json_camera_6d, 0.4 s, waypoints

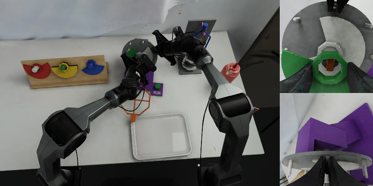R 67 -194 843, -53 -13 84, 53 72 45, 5. L -9 -137 836, 12 -55 82, 61 70 38, 42. Camera 871, -1 -42 -91
{"right": {"position": [0.067, -0.194, 0.843], "rotation": [0.667, -0.678, 0.311, 0.527, 0.723, 0.447], "gripper": 0.005}, "left": {"position": [-0.009, -0.137, 0.836], "rotation": [0.787, -0.455, -0.418, 0.606, 0.697, 0.383], "gripper": 0.042}}

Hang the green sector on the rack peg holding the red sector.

{"right": {"position": [0.070, -0.196, 0.844], "rotation": [0.675, -0.668, 0.313, 0.518, 0.731, 0.444], "gripper": 0.000}, "left": {"position": [-0.012, -0.135, 0.833], "rotation": [0.783, -0.463, -0.415, 0.612, 0.694, 0.381], "gripper": 0.030}}
